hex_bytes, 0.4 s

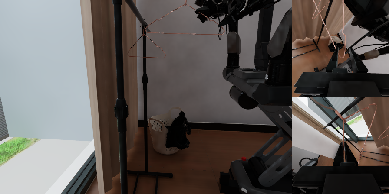R 263 -204 966, -82 14 -55, -33 68 65, 4. L 375 -141 931, -47 36 81, 58 -56 59, 32. Camera 361, 0 24 97, 100 1 0

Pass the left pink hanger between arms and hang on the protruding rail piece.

8C08B56B78117D97F9FFF8A76FE7B98A07EF8F792F
